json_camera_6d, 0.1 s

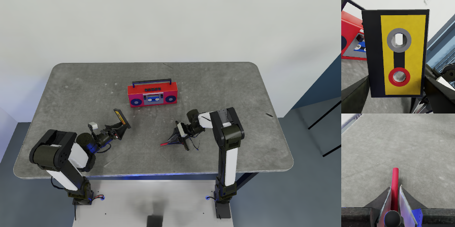R -7 147 1054, -83 49 27, -30 -80 53, 9. L -217 51 957, 71 -57 41, 55 9 -83, 64. Camera 981, 3 -56 -83
{"right": {"position": [-0.007, 0.147, 1.054], "rotation": [-0.470, -0.360, -0.806, -0.296, -0.796, 0.528], "gripper": 0.009}, "left": {"position": [-0.217, 0.051, 0.957], "rotation": [-0.436, -0.817, -0.378, 0.549, 0.092, -0.831], "gripper": 0.064}}

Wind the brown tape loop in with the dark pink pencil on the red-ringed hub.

{"right": {"position": [-0.008, 0.152, 1.059], "rotation": [-0.463, -0.357, -0.811, -0.302, -0.797, 0.523], "gripper": 0.000}, "left": {"position": [-0.216, 0.052, 0.956], "rotation": [-0.485, -0.824, -0.292, 0.497, 0.015, -0.868], "gripper": 0.023}}
